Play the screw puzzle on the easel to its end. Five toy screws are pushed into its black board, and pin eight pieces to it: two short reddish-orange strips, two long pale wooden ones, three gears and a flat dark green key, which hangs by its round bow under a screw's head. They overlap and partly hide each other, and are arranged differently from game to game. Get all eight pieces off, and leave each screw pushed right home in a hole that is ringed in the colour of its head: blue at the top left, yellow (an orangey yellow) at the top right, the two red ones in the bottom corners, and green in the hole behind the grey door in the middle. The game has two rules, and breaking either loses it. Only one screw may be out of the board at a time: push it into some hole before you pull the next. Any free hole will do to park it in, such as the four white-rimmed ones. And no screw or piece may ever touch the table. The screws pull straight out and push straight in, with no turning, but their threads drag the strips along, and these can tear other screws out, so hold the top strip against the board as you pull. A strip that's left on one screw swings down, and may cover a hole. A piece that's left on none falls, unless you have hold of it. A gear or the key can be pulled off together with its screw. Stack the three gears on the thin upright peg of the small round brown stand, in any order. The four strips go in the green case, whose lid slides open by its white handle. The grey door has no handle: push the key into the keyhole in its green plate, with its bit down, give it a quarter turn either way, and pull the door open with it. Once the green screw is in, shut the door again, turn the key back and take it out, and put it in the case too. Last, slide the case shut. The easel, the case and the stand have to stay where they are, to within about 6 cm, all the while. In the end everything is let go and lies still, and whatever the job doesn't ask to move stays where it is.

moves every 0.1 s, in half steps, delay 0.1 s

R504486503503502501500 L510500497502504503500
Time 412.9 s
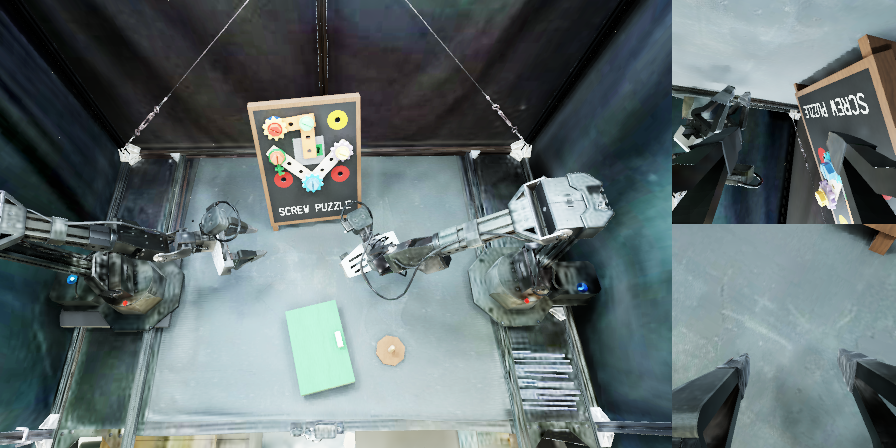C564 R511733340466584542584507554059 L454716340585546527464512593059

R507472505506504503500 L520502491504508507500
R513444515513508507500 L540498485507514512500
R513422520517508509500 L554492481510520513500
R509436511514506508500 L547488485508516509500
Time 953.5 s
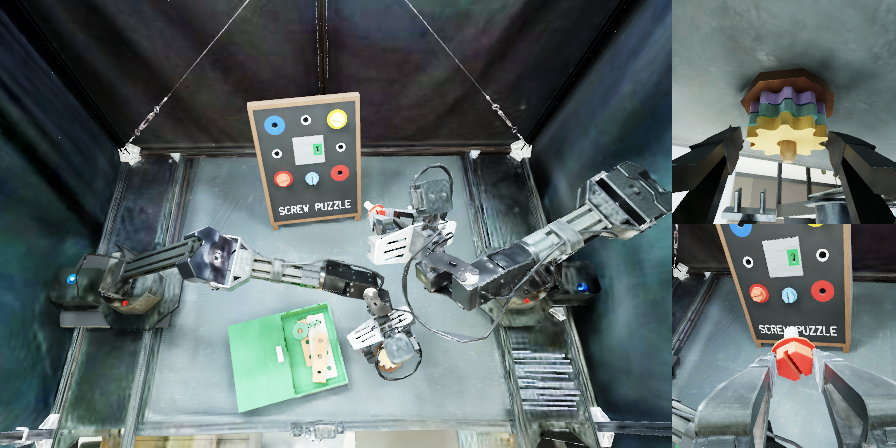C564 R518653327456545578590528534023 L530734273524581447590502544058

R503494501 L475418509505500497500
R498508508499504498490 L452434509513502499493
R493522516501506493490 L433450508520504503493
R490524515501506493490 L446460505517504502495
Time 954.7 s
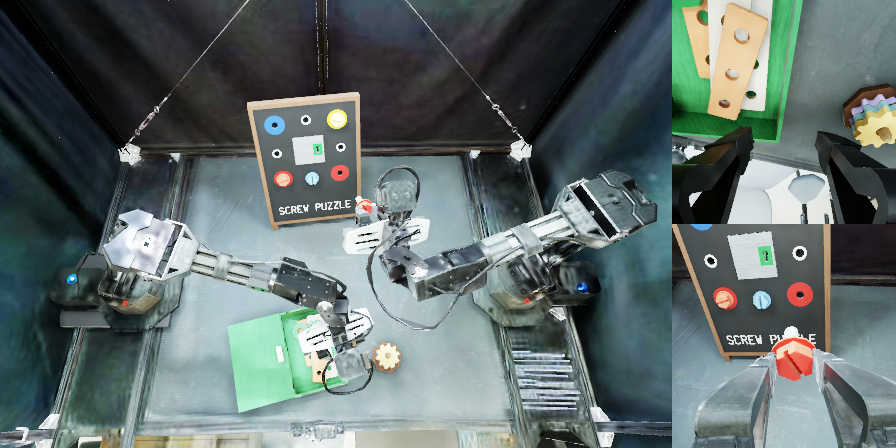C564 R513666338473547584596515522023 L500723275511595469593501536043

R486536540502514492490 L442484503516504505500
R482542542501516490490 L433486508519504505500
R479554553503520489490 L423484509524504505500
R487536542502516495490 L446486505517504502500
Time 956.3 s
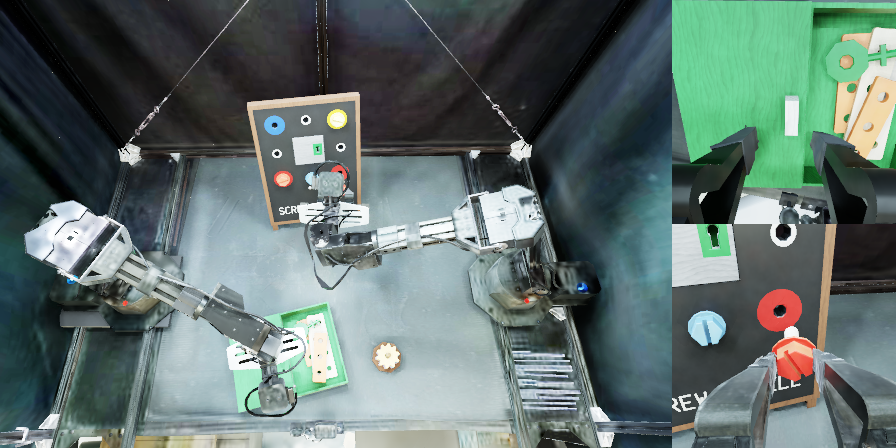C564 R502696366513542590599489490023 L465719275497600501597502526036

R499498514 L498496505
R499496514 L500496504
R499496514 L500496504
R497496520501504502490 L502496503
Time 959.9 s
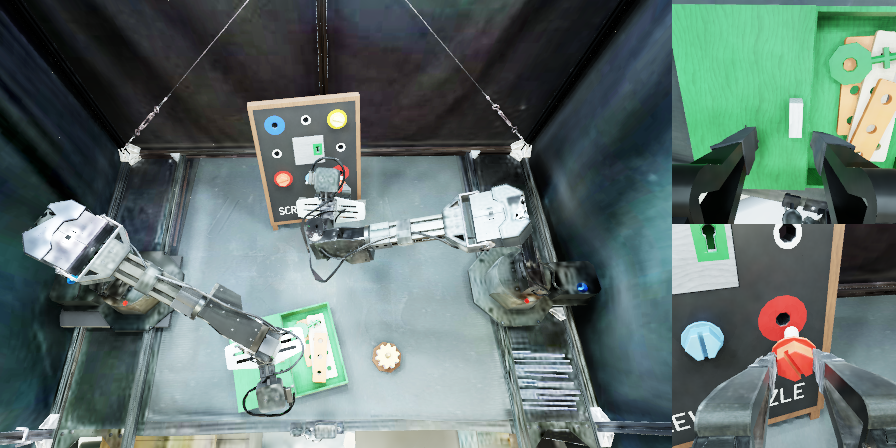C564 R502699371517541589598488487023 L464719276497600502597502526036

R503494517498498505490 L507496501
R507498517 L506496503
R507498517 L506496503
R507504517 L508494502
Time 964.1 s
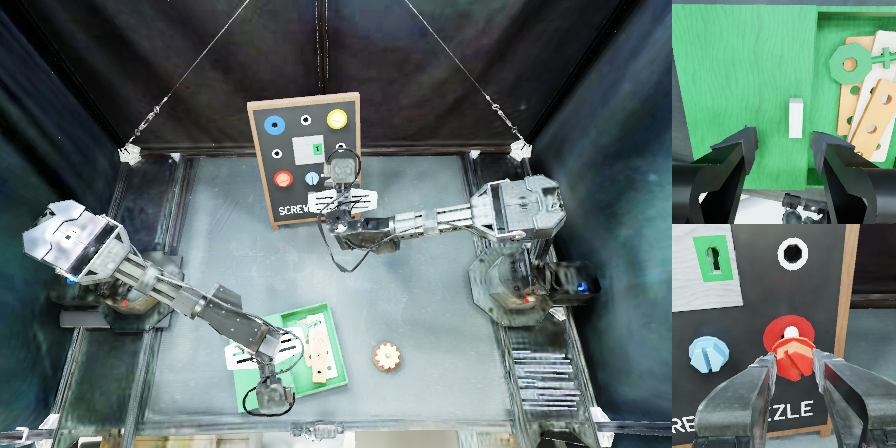C564 R503697374500543590600497501023 L464719276497600502597502526036

R496516489500520484490 L508496502
R496516489500516488490 L507494501
R498514492499508494490 L506496503
R495512491 L505496502
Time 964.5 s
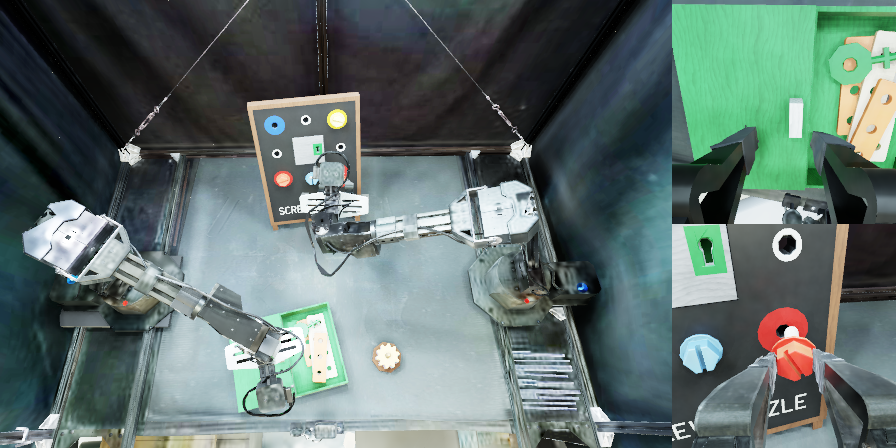C564 R503698373514542590599490490023 L464719276497600502597502526036

R497510495 L505496502
R498508497 L508496502
R499508498 L508496502
R498508497 L505496502
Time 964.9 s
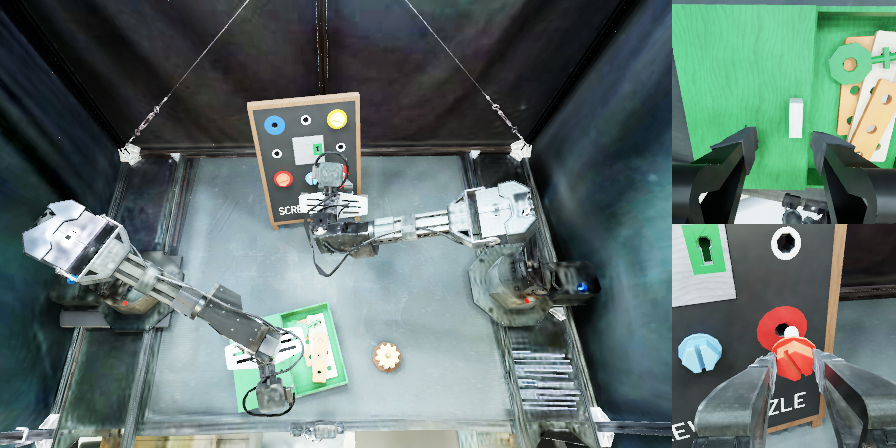C564 R502698373515542589599489489023 L464719276497600502597502526036

R498508497 L507496501
R498508497 L506496503
R498508497 L508496502
R498510497 L505496502
R497508495 L505496502
R498508497 L505496502
R498508497 L507496501
R498508497 L505496502
R499508498 L507496501
R498508497 L507496501
R498508497 L505496502
R498506497 L505498502
R498508497 L505498502
L505496502
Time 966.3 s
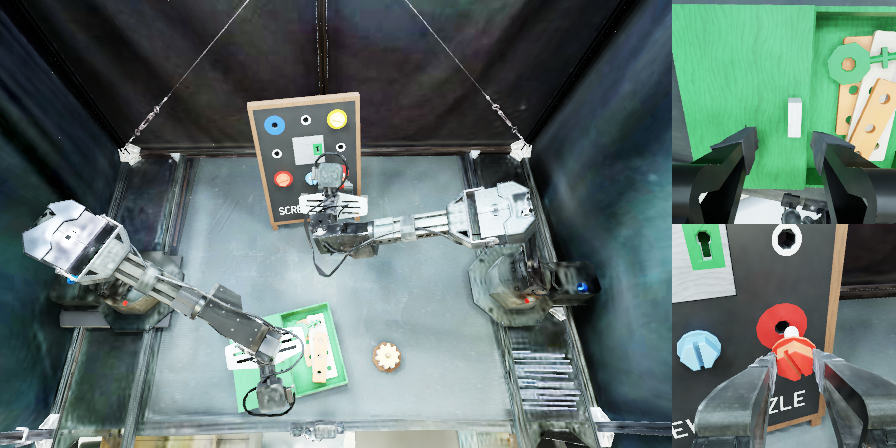C564 R502699373515542589599489489023 L465719276497600502597502526036

L504498503
L505498502
L504498503
L504496503
L505496502
L504498503
L504498503
L505498502
L504498503
hold
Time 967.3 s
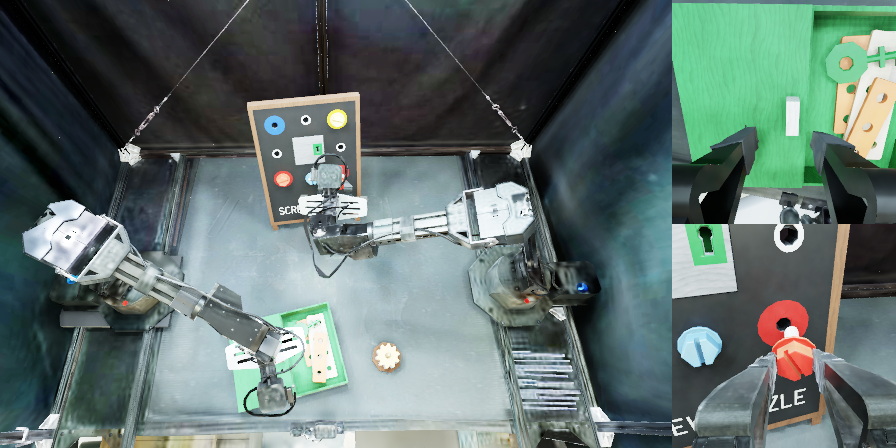C564 R502700373515542589599488489023 L465719276498600502597502526036

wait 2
R499500503501502502490
R499500507
R499500510
R498502513
R498500517
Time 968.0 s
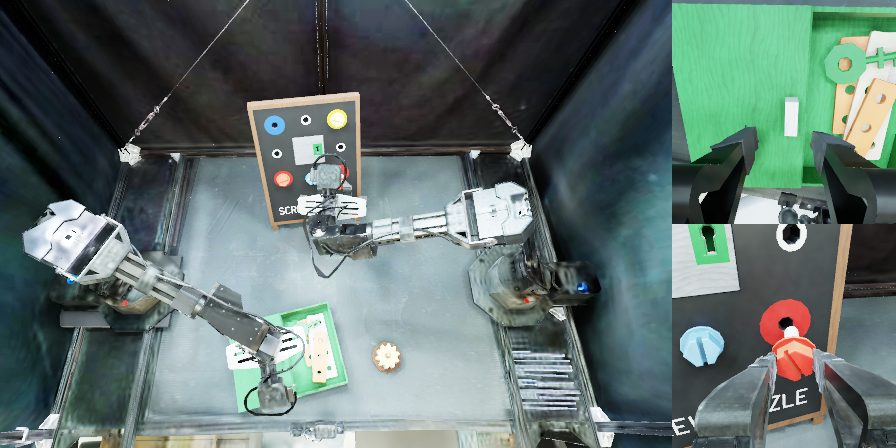C564 R502700373515543589599489489023 L465719276498600502596501526036

R499502519
R504500519
R503500514
R504496511
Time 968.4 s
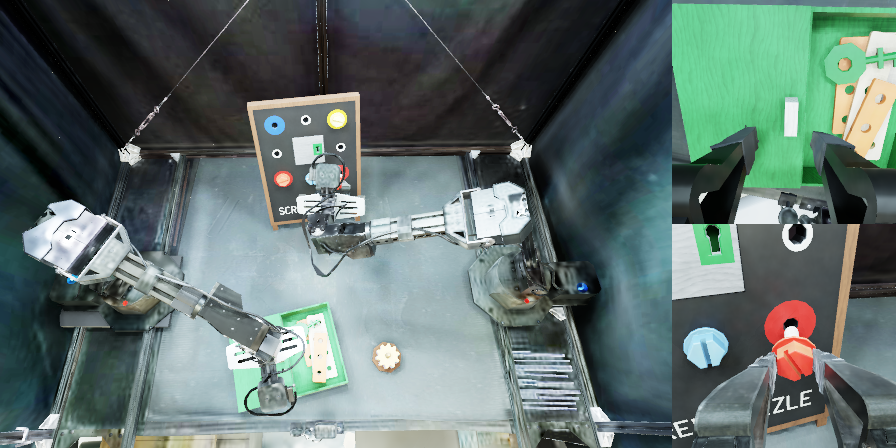C564 R501700374514543589599489490023 L465719276498600502596501526036

R503496510
R504498511
R504498511
R504500511
R506498510
R502498508
R501498506
R501498506
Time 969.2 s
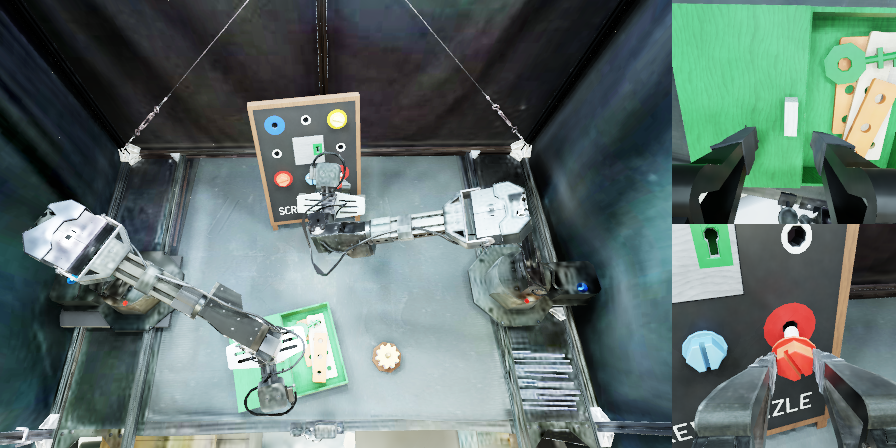C564 R501700374514542589599489489023 L465719276498600502596501526036

R503498505
R504498507
R504498507
R504498507
R504500507
R504498507
R504498507
R504498507
R503498505
R504500507
R504498507
R501498506
R502498508
R504498507
R503496510503502501490
R504498511
R505498513
R503498514
R502500512
R503500514
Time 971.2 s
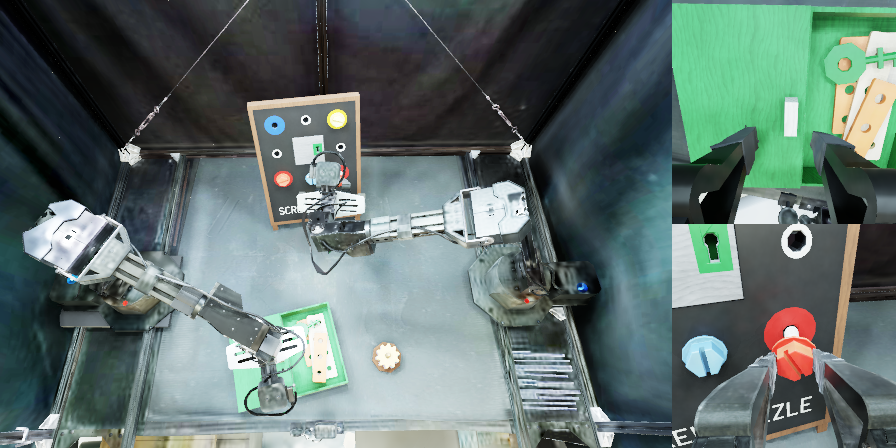C564 R501700375515542590599489489023 L465719276498600502596501526036

R502500512
R502502512
R502500508
R502500508
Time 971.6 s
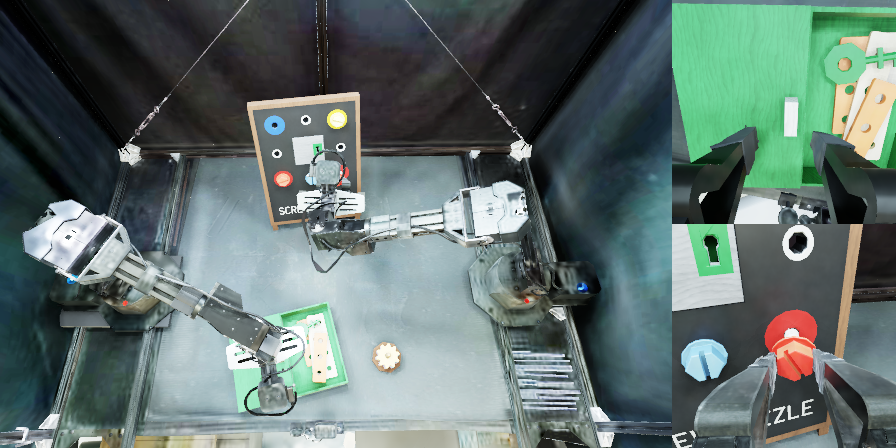C564 R501700376515542590599489489023 L465719276498600502596501526036

R502500508
R501500506
R503498505
R503498505
R502498508
R503498505
R502498508
R501500506
R502498508
R504498507
R504498507
R504496507
R501498506
R502498508
R502498508
R502498508
R503498505
R501498506
R501498506
R502500503
R503498505
R503496505
R502500503
R507498505500492504490
R509494509499484510490
R512494509498480513490
R515492510499478514490
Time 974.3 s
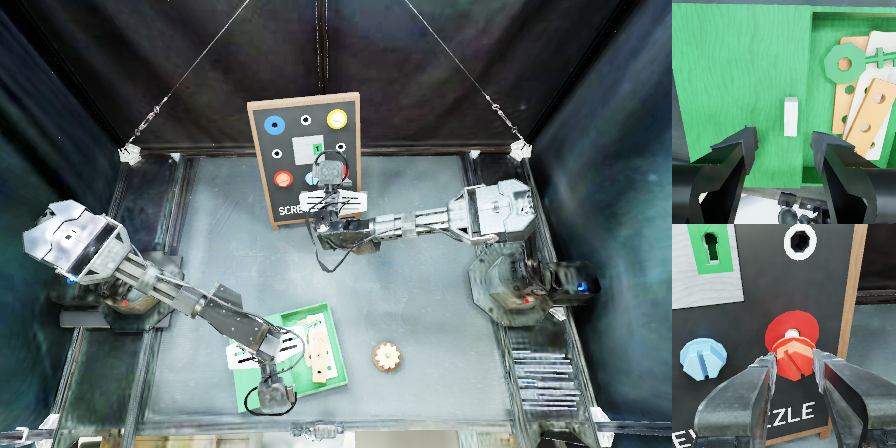C564 R502701377509542590599491494023 L465719276498600502596501526036

R515494515499478514490
R516494516500478512490
R514498517500484509490
R512498521501490506490
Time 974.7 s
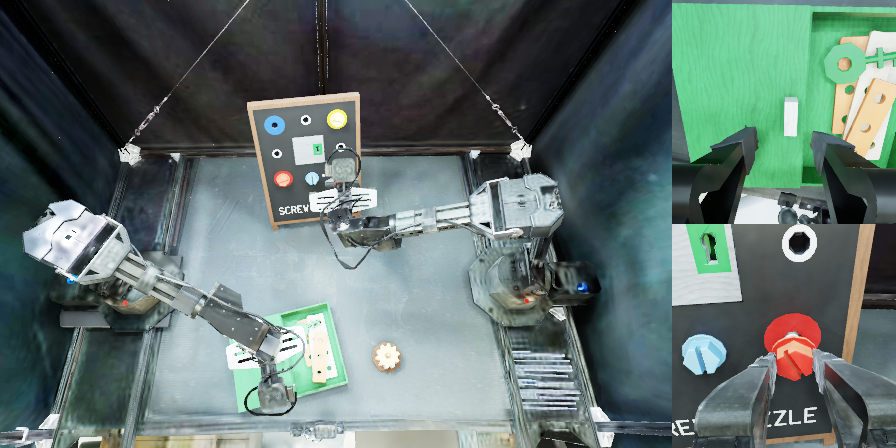C564 R503701378493543590600499508023 L465719276498600502596501526036

R510496517500494504490
R508496518
R508498518
R509496520
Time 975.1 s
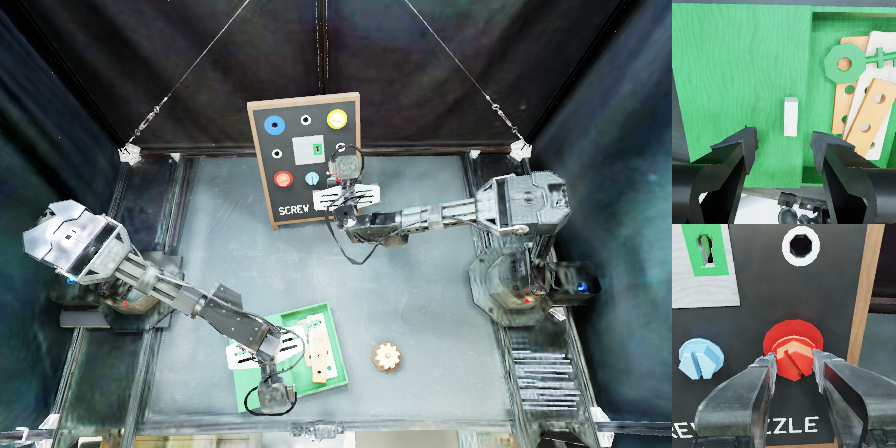C564 R503702380488544589599501512023 L465719276498600502596501526036

R507498521
R506502522
R508504523
R505502525
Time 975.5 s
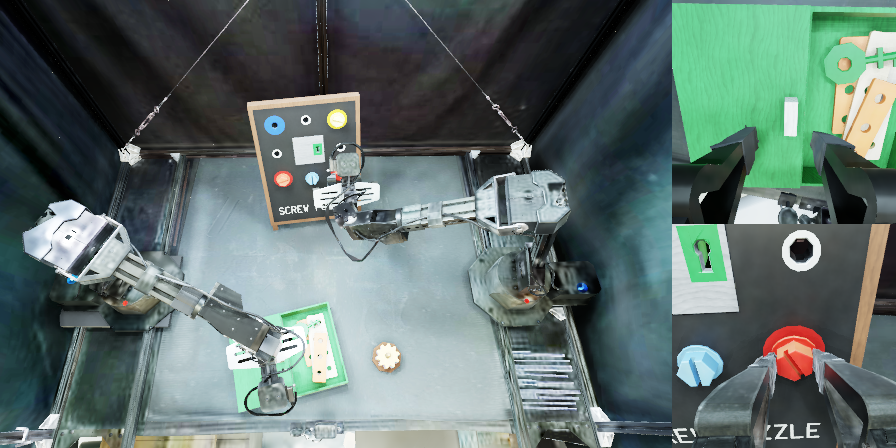C564 R502703382488544589599502513023 L465719276498600502596501526036

R506504527
R506504527
R505504529
R500500500500500500490
R500500500
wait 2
R499498503500500500517
R499500503500500500517
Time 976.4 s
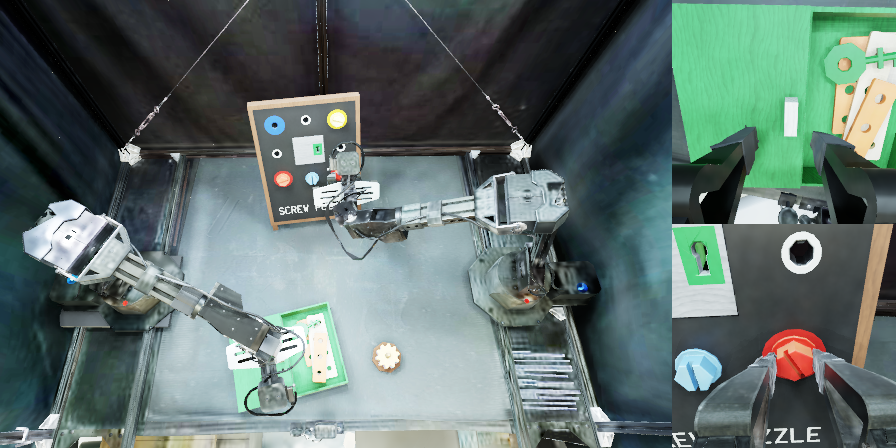C564 R502703382488544589599502513024 L465719276498600502596501526036

R499500503500500500514
hold
R503498496
R504496491
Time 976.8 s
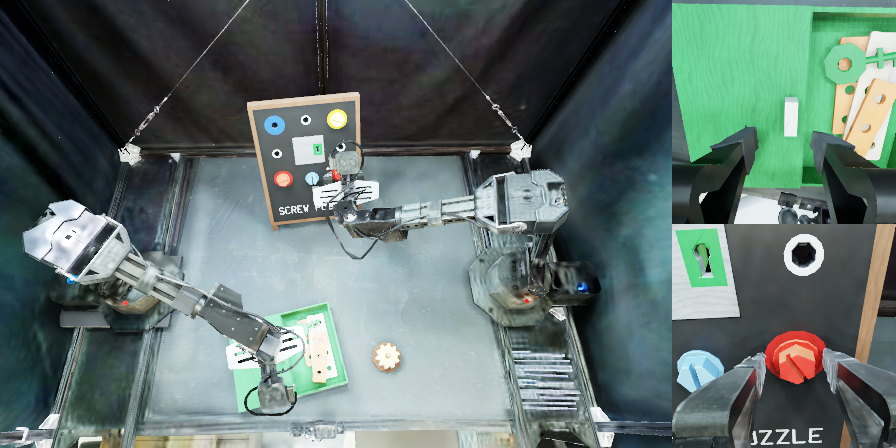C564 R502703383487544589599502513038 L465719276498600502596501526036

R504492479
R504486470
R493486458498496492500
R484488451497494486500
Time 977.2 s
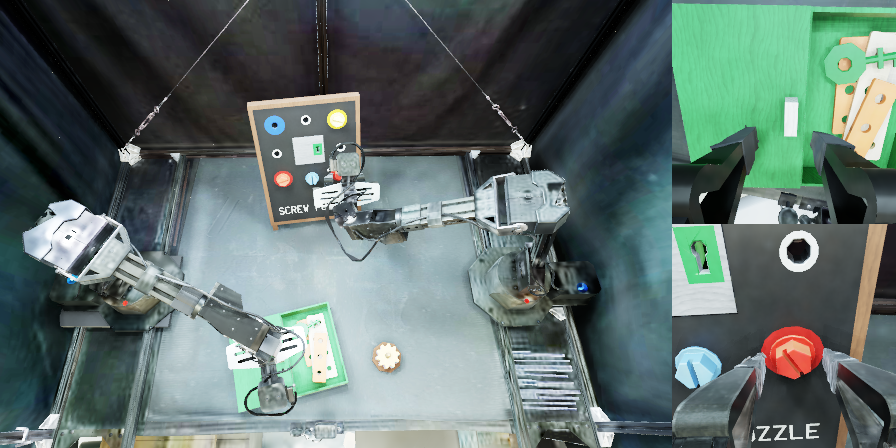C564 R503703381489544589599501512038 L465719276498600502596501526036

R471486452495492480500
R461490455492490473500
R453500457489488465500
R449500458490486462500
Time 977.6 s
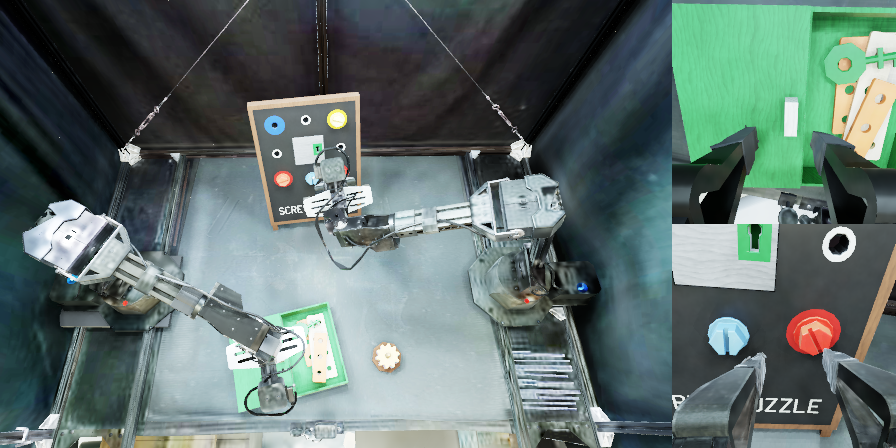C564 R497700374490548587597487518038 L465719276498600502596501526036

R450504464490486462500
R453504469489488465500
R468504479492492477500
R478508494494494481500
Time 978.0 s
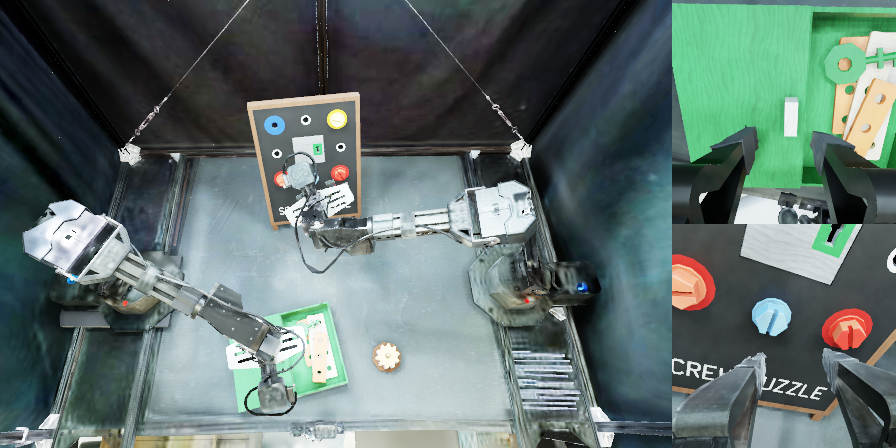C564 R489700370496555584590466527038 L465719276498600502596501526036

R481510504495496482500
R485508511496496484500
R490508515497498490500
R495506516497500495500
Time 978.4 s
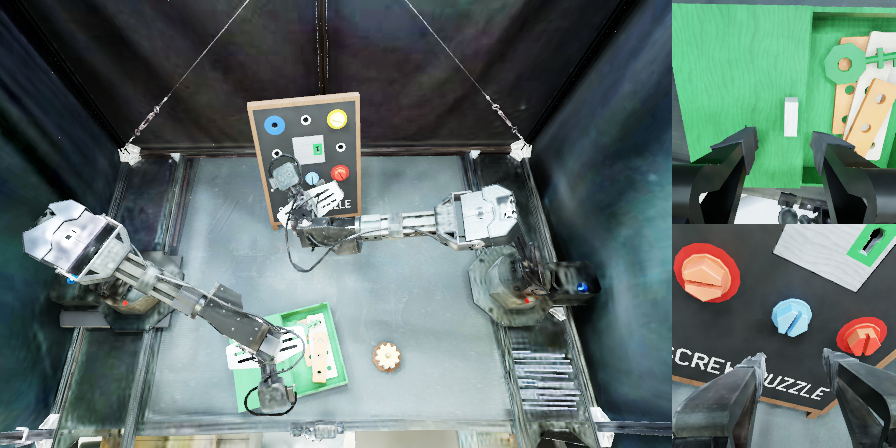C564 R486702370499557582585457531038 L465719276498600502596501526036

R497506515497500495500
R497504511
R499502510
R497502504
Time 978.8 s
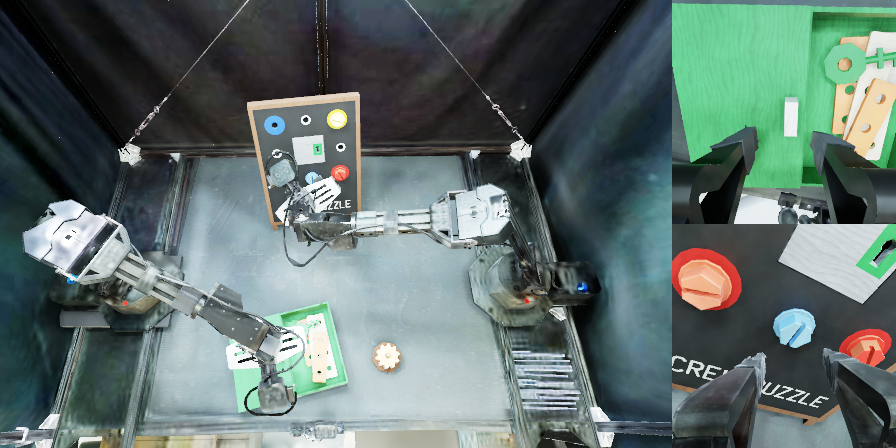C564 R485703373500558582584455532038 L465719276498600502596501526036

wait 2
R501498497
R503500496499498498500
R502500495
R503500496
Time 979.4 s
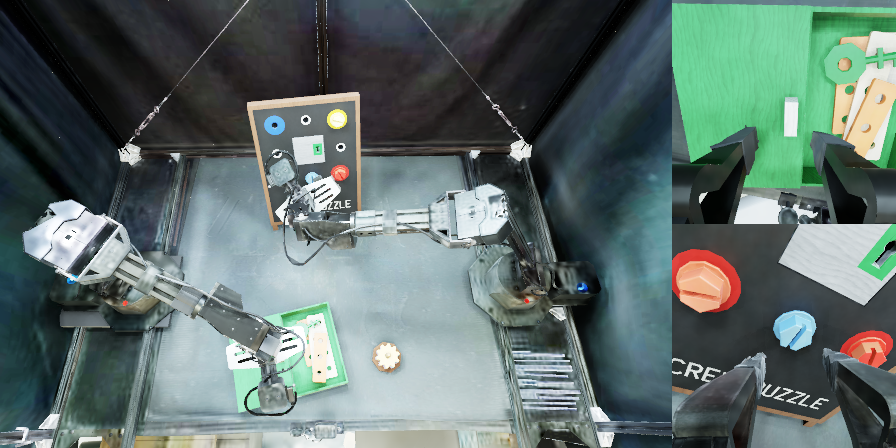C564 R485703373501558581583455532038 L465719276498600502596501526036

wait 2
R503500496
R503498496
R502498495
R502496499
R502496499
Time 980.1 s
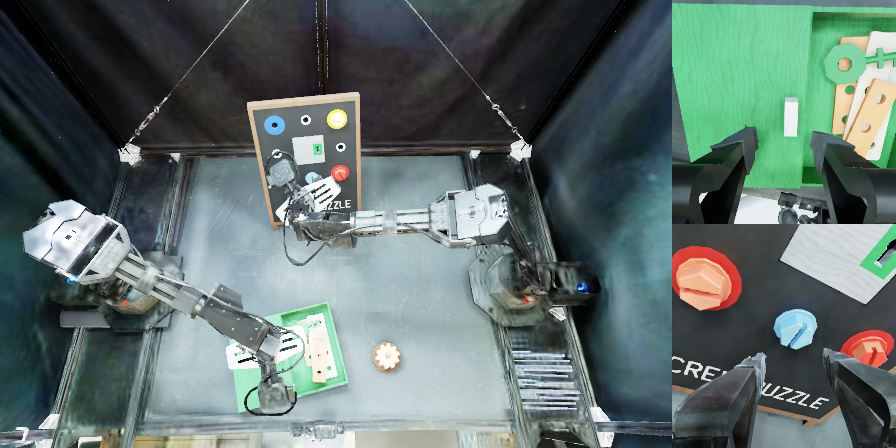C564 R486704373501558581583454532038 L465719276498600502596501526036

R499494498
R502496499
R502494499
R502496499
R500494500
R499494498
R500494500
R499494498
R499492498
R500494500
R500494500
R500494500
R500494500
R499494498
R499492498
R499492498
R498492508
R496492518501502502500
R497492523
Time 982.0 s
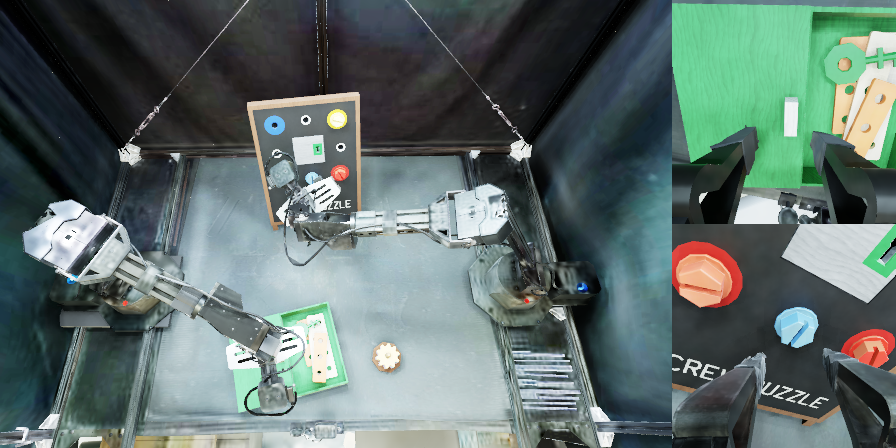C564 R486704373501558581582454533038 L465719276498600502596501526036

R496496525
R495502524
R494508522
R494508517
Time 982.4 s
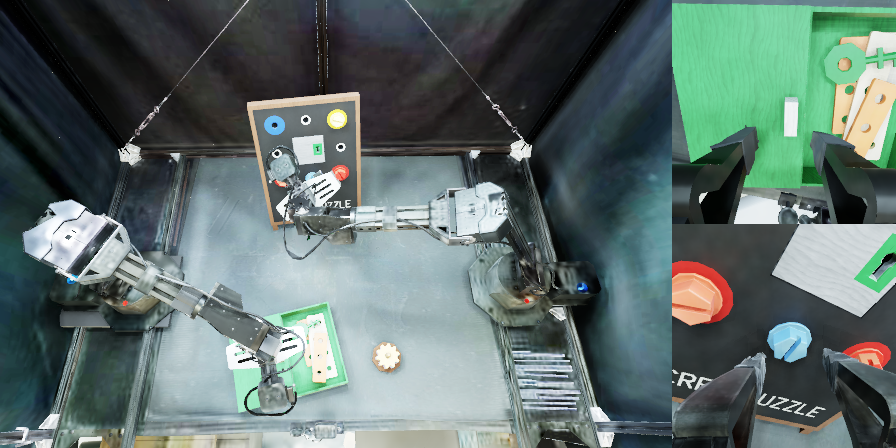C564 R486703376501558581583455532038 L465719276498600502596501526036

R494510510
R495508507500500500488
R494508506500500500488
R497508506502500499492
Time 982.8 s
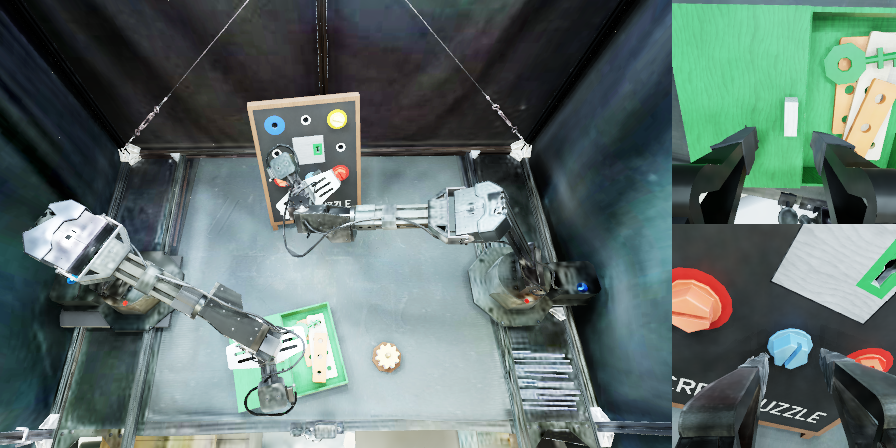C564 R485703378500558581583455532028 L465719276498600502596501526036

R497508506
R497508511
R496510514
R497512520
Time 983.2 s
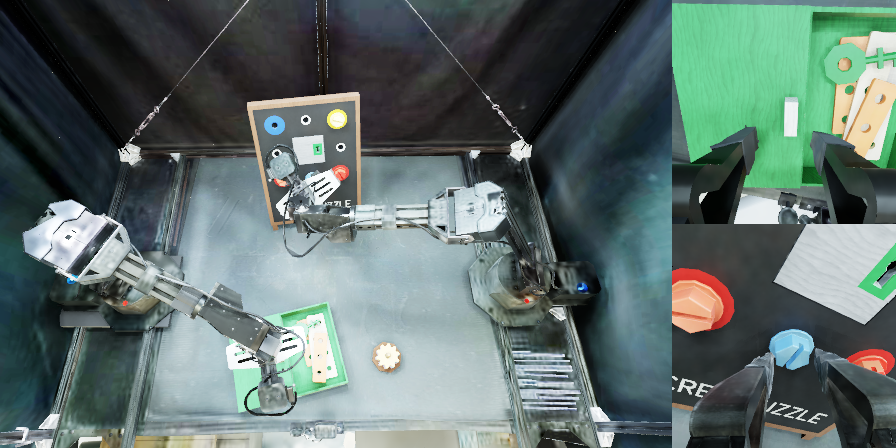C564 R485704378500558581583455532027 L465719276498600502596501526036

R495514524
R496512518
R496508514
R496508509500502500474
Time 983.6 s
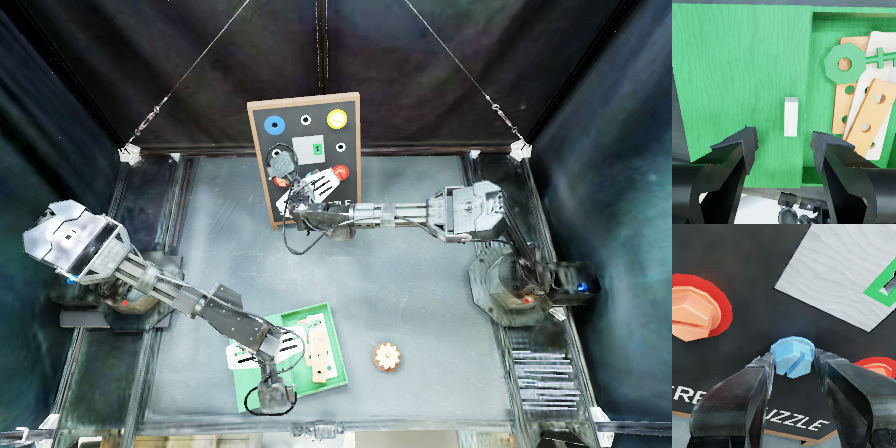C564 R485705379500558581583455532027 L465719276498600502596501526036

R496506509500502500474
R496498505501502502478
R496490500502502503478
R500490496501502502478
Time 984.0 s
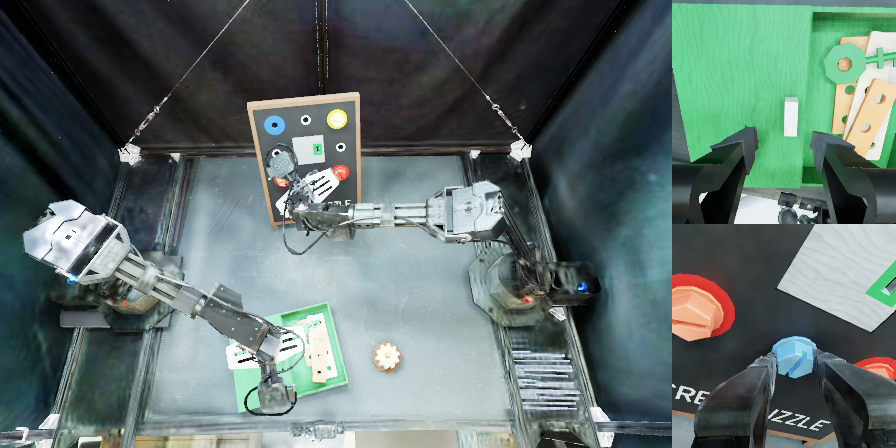C564 R485705379500558581583455533024 L465719276498600502596501526036

R502494487
R502490483
R503488477
R504484470
R503484469
R503482469
R506482469
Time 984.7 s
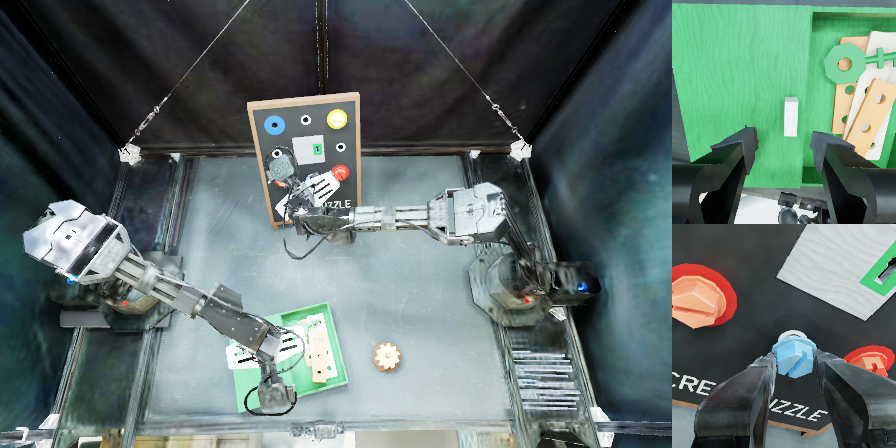C564 R485703376500558582583454532024 L465719276498600502596501526036

R505480463
R505480460
R506482462
R504482466
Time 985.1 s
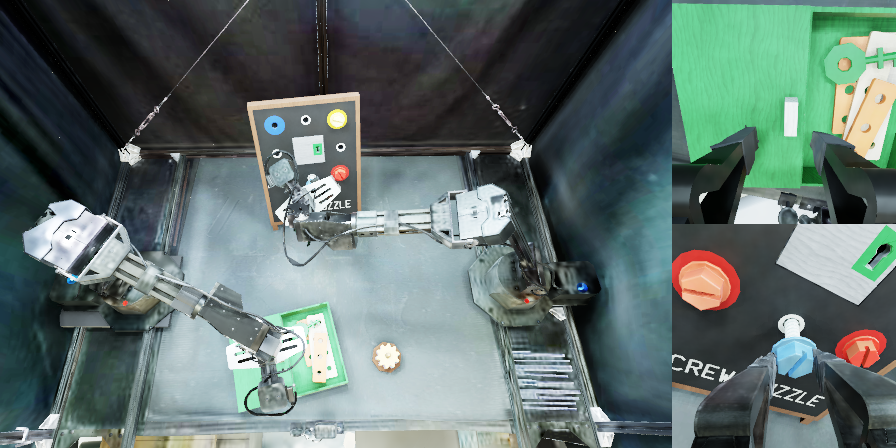C564 R486701372500558582583454532024 L465719276498600502596501526036

R505486472
R504488475
R502486478
R502488478
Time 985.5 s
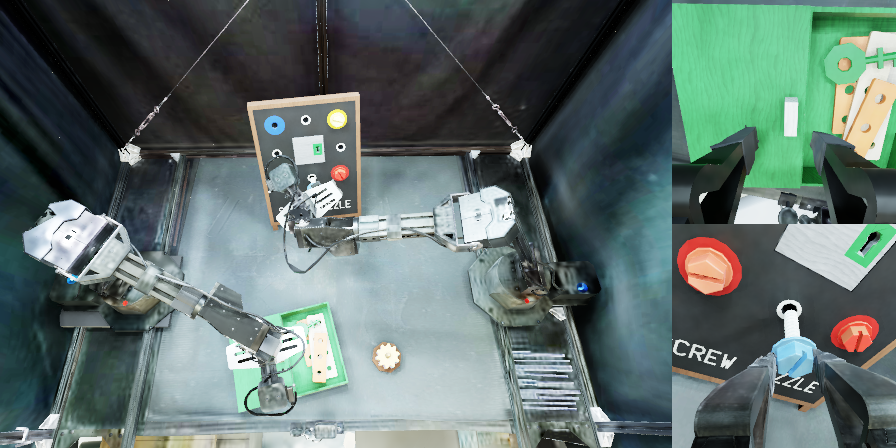C564 R487700368501558581583454532024 L465719276498600502596501526036

R502488483
R499490487
R499492489
R498494492
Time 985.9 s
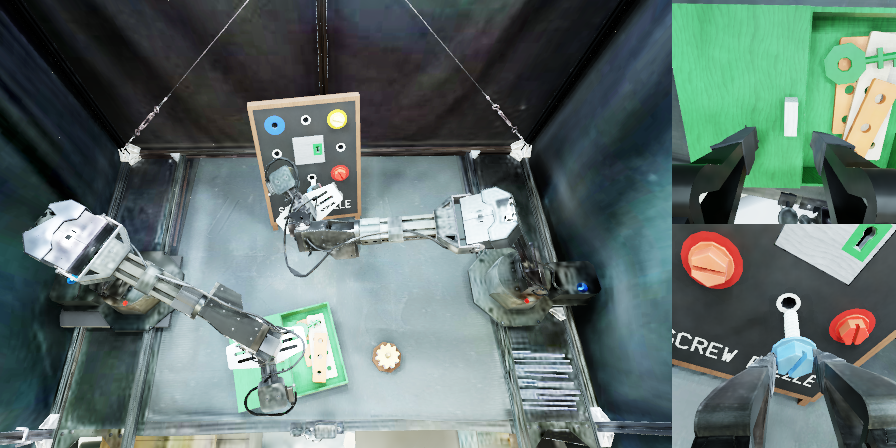C564 R487699366501558581583454532023 L465719276498600502596501526036

R499494494
R498494497
R498496497
hold
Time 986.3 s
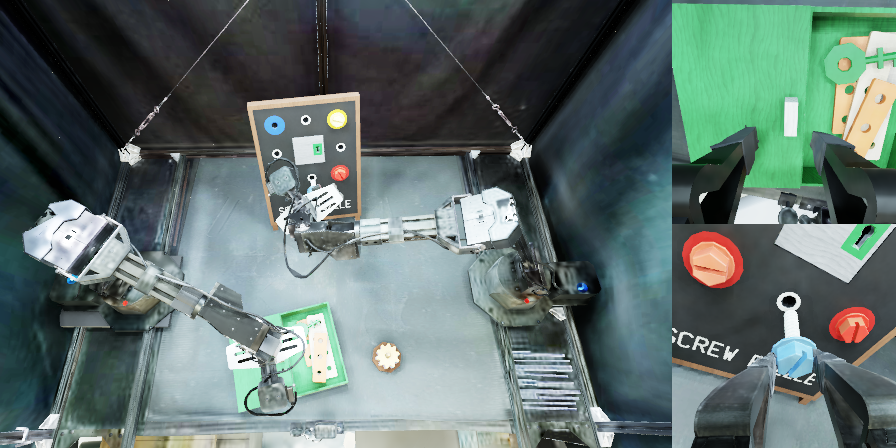C564 R487698366501558582583454532023 L465719276498600502596501526036

R499496498
R499496498
R498498497
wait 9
R496498505497502504490
R494498510498504508490
R489480513497506520490
R486460512496506530490
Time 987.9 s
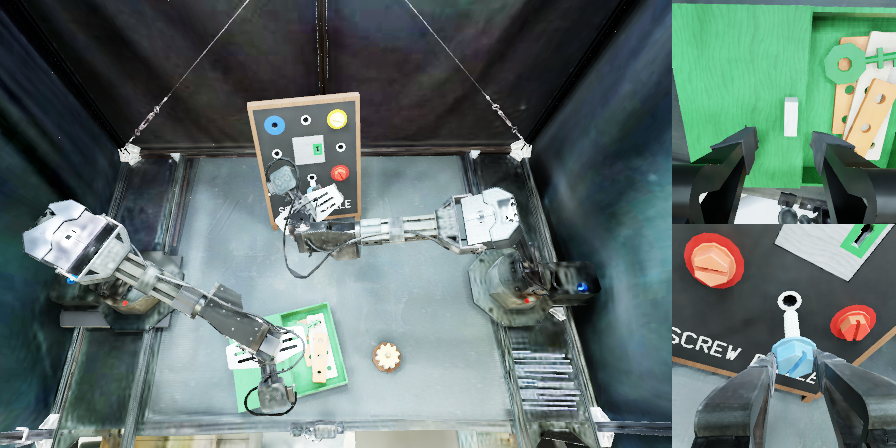C564 R486698365500558581585457531023 L465719276498600502596501526036

R482448517495508540490
R481444520495510544490
R479446519495510544490
R478448517495510544490
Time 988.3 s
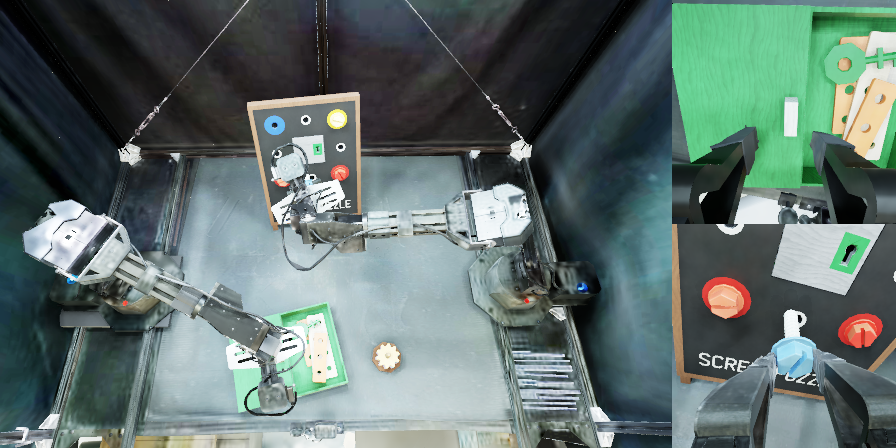C564 R483691366490559580594478528023 L465719276498600502596501526036

R479448519495510544490
R478446522496510546490
R478444522496510546490
R479444523495510544490
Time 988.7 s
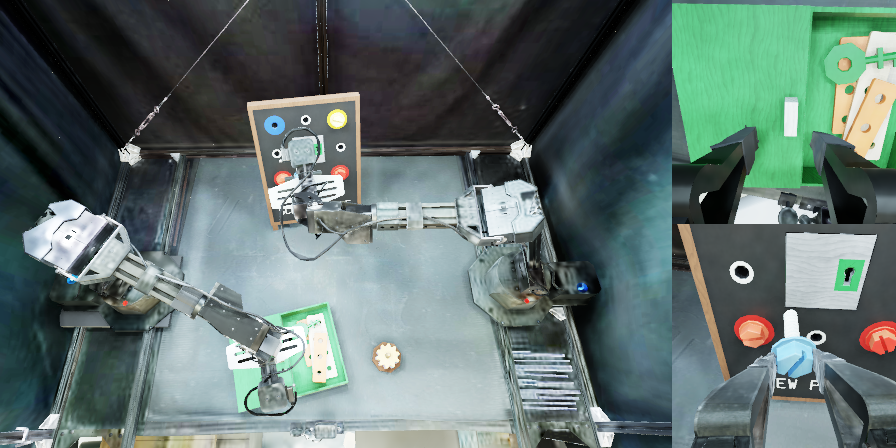C564 R479684367479558579597505522023 L465719276498600502596501526036

R478444522495510544490
R479444523496510546490
R479444521498510545490
R479444521497510543490
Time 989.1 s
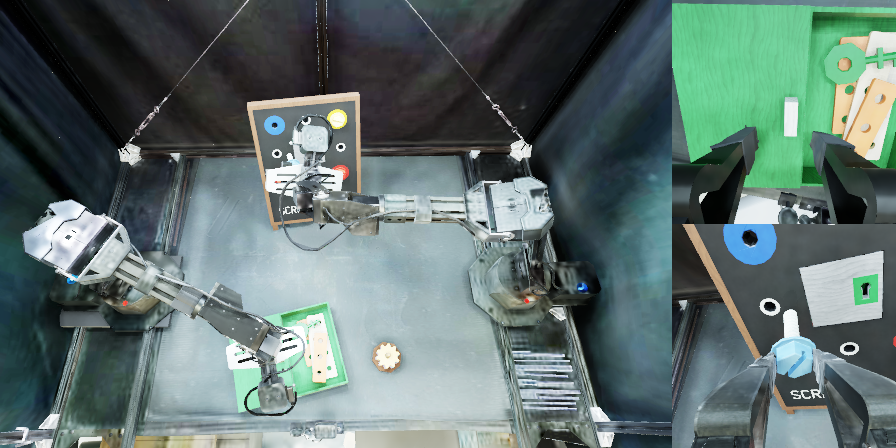C564 R475675369469553579593532515023 L465719276498600502596501526036

R479448521497510543490
R480446522497510543490
R482458529497508540490
R485472534496508539490
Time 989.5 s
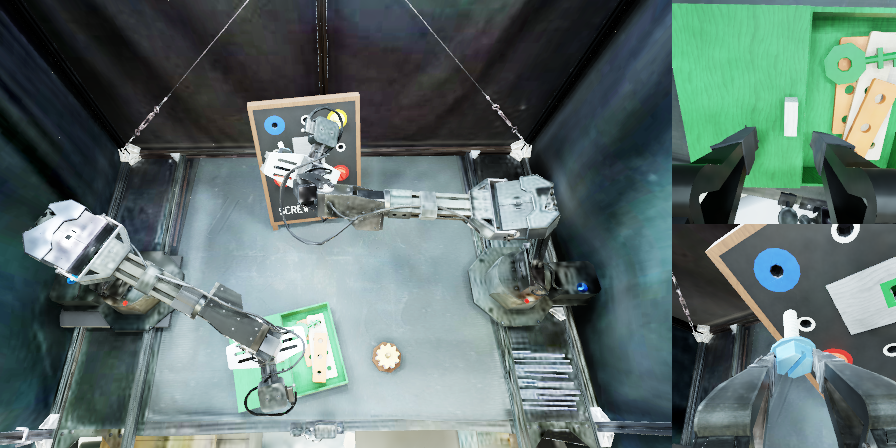C564 R471667371460546579580559506023 L465719276498600502596501526036

R488490539498506529490
R492510539500506516490
R494518533501504506490
R494520526502502503490
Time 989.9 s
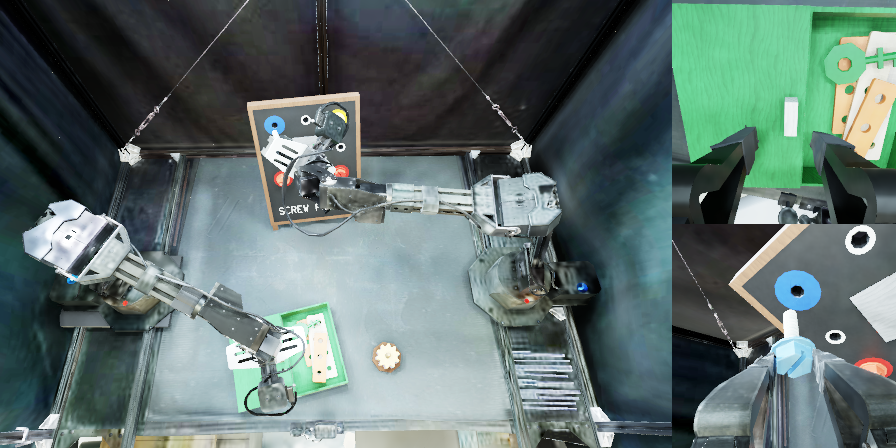C564 R470664375456540580570571503023 L465719276498600502596501526036

R494526526
R495526528
R495528528501502497490
R498528524
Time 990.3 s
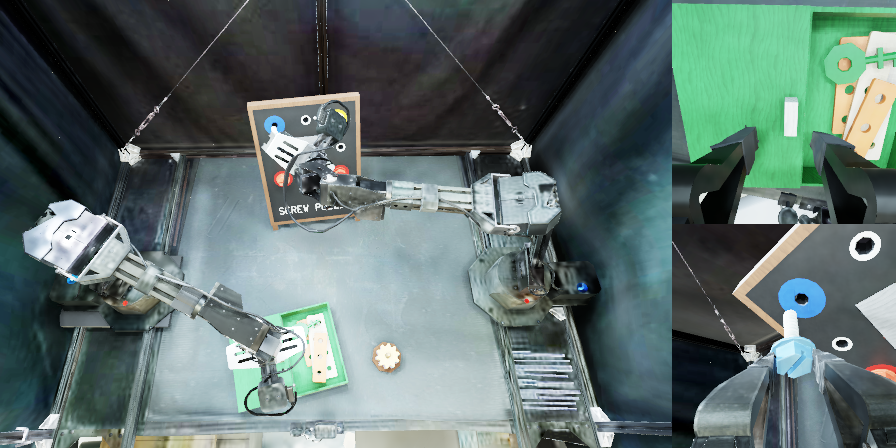C564 R469664377455538580567574502023 L465719276498600502596501526036

R496528518
R496526514501500493490
R496520509
R496518509
R496520509
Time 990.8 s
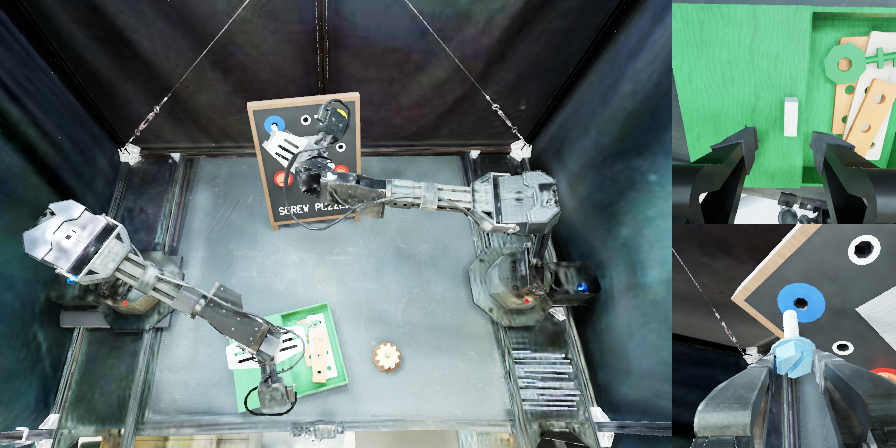C564 R469665378455538580566575502023 L465719276498600502596501526036

R496522509502500495490
R496520509
R496520509
R497520511502500495490
R496520509502500495490
R497520511502500495490
R496520509502500495490
R497520511501500493490
R497520511501500493490
R497522511501500493490
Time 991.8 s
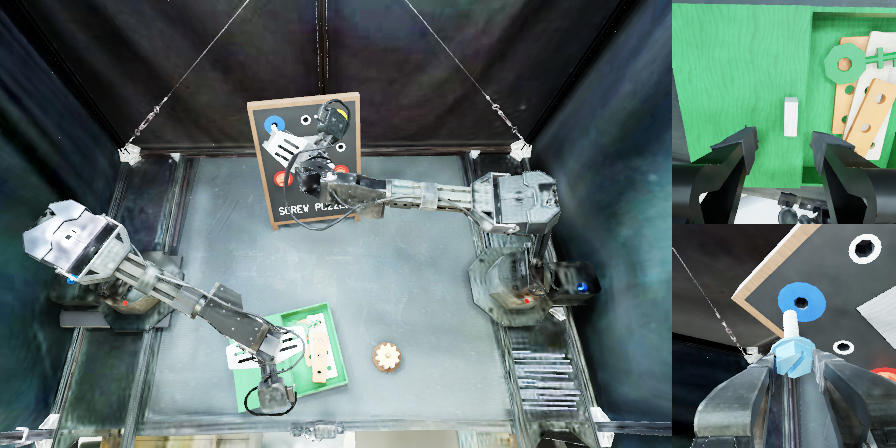C564 R469665378455538580566575502023 L465719276498600502596501526036

R497520511502500495490
R497516511
R497518511503500494490
R498520508502500495490
R499520510502502495490
R497520511502500495490
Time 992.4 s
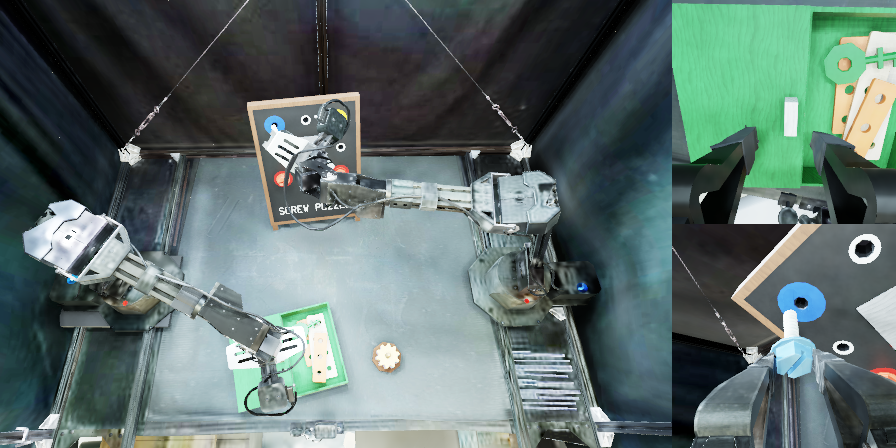C564 R469665378455538580566575502023 L465719276498600502596501526036

R497520511502500495490
R496520509502500495490
R499520510501500493490
R499520510501500493490
R497522511501500493490
R499518510503500494490
